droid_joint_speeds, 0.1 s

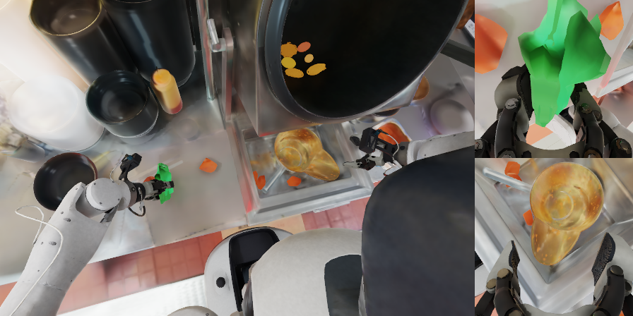R joints -116 56 59 -120 -9 -14 -41, 328 -304 131, 40 59 -70, 82 -57 0, 91. L joints 37 -8 -18 -101 -31 5 -48, 350 318 68, 16 -52 -84, 12 -83 54, 39. Camera 180 163 870, 26 -12 -96, -22 -97 6

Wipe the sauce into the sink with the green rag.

[0.00, 0.00, 0.00, 0.00, 0.00, 0.00, 0.00, 0.24, -0.01, 0.02, 0.00, 0.32, 0.03, -0.39, -0.25, 0.72]
